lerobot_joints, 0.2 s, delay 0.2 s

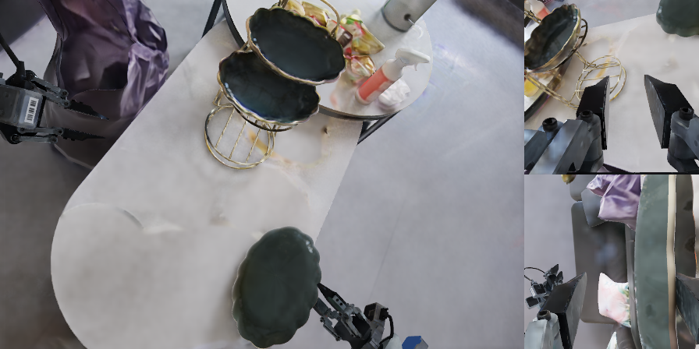R joints -57 -17 -35 107 135 -23 -69, 328 -293 113, 55 84 -4, -2 -3 -100, 59. L joints -83 -4 105 -111 -59 0 55, 429 154 285, 30 -86 -42, -89 -9 -45, 25. Camera 145 65 842, 45 -25 -86, 17 -92 35
{"right_j1.pos": -56.7, "right_j2.pos": -16.7, "right_j3.pos": -34.6, "right_j4.pos": 106.7, "right_j5.pos": 134.6, "right_j6.pos": -22.8, "right_j7.pos": -69.4, "right_grip.pos": 58, "left_j1.pos": -82.7, "left_j2.pos": -4.3, "left_j3.pos": 104.9, "left_j4.pos": -111.2, "left_j5.pos": -58.9, "left_j6.pos": 0.2, "left_j7.pos": 55.2, "left_grip.pos": 25}

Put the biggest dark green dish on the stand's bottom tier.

{"right_j1.pos": -54.5, "right_j2.pos": -20.6, "right_j3.pos": -32.1, "right_j4.pos": 114.0, "right_j5.pos": 138.8, "right_j6.pos": -22.8, "right_j7.pos": -66.0, "right_grip.pos": 57, "left_j1.pos": -82.7, "left_j2.pos": -4.3, "left_j3.pos": 104.9, "left_j4.pos": -111.2, "left_j5.pos": -58.9, "left_j6.pos": 0.2, "left_j7.pos": 55.2, "left_grip.pos": 26}
